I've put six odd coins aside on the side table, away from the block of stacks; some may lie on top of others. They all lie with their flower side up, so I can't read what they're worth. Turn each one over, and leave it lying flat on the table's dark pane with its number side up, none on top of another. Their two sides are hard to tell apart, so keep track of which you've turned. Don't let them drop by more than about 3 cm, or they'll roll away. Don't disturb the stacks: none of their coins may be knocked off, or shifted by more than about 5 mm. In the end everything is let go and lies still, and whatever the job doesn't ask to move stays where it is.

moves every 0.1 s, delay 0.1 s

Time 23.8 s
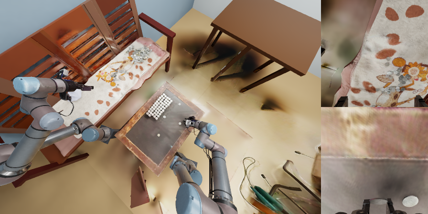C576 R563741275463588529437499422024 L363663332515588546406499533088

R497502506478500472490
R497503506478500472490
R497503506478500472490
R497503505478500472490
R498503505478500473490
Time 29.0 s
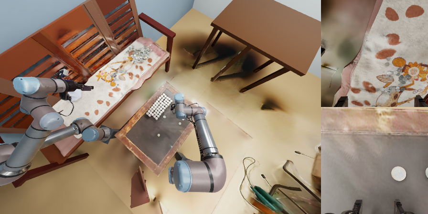C576 R556742294523595480437500422045 L363663332515588546406499533088

R496501524510500512500
R496501523510500512500
R496501524510500512500
R496502524511500513500
R497502524511500513500
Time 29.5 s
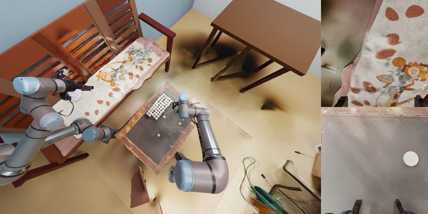C576 R555743301511599490437500423045 L363663332515588546406499533088

R497502523510500512500
R497501522510500512500
R497500521510500511500
R497500519509500511500
R497500518509500510500
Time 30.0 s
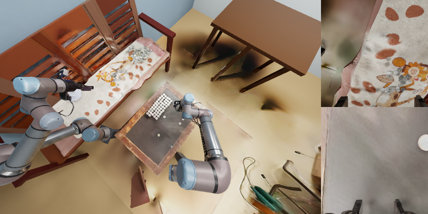C576 R554743308498600501437500423045 L363663332515588546406499533088

R497500517508500510500
R498500512506500507500
R498500511506499507500
R498500510505499507500
R498500510505500507500
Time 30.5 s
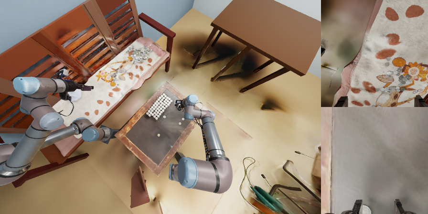C576 R553743312489599509437500422045 L363663332515588546406499533088

R499500510505500507500
R499501510505500506500
R499502509505500506500
R499502508505500505500
R499502507504500505500
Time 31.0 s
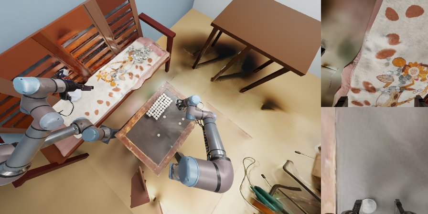C576 R553743315482597514437500422045 L363663332515588546406499533088

R499502505503500504500
R499502505503500504500
R499502505503500504500
R499502505503500504500
R499502505503500504500
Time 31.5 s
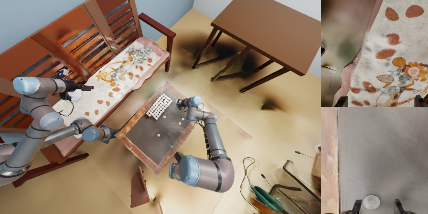C576 R553743317478596518437500422045 L363663332515588546406499533088

R499502504503500504500
R499501504503500504500
R499501504503500504500
R499501504503500504500
R499502504503500504500
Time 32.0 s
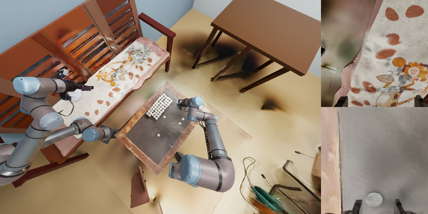C576 R552743318474594521437500422045 L363663332515588546406499533088

R499502504503500504500
R499502504503500504500
R499502504503500505500
R499502503502500504500
R499502502502500503500
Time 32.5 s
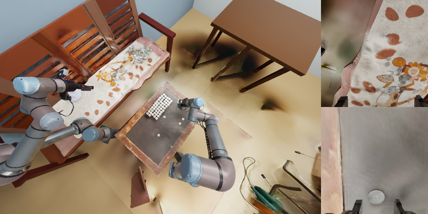C576 R552743320470592524437500422045 L363663332515588546406499533088

R500502501
hold
hold
hold
hold
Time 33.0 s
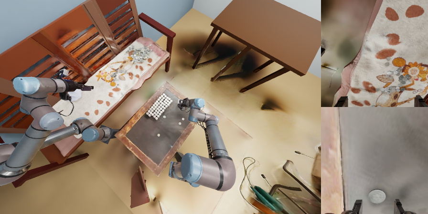C576 R552743320468591526437500422045 L363663332515588546406499533088

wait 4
R499501501504500505500
R499502501508500510500
R499502501509500511500
R499502502512500514500
R499502502513500516500
R500501502512500514500
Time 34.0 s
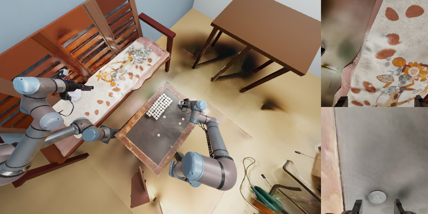C576 R552744320460586532437500422045 L363663332515588546406499533088

R500501502514500516500
R500500501515500518500
R499500501516500519500
R499500501516500519500
R499501501513500516500
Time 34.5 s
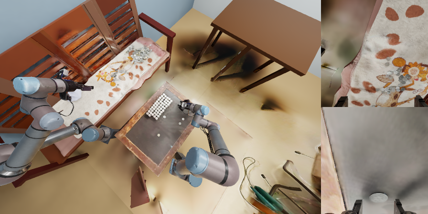C576 R552745321446572544437500422045 L363663332515588546406499533088

R499501500511500514500
R500502500508500510500
R500502500506500507500
R500502500504500504500
R500502500502500502500
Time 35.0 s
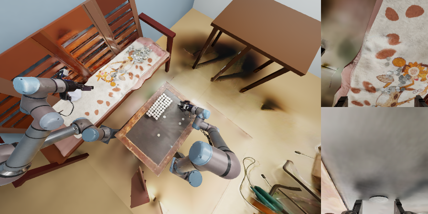C576 R552745321437559551437499422045 L363663332515588546406499533088

hold
R500502500
hold
hold
hold
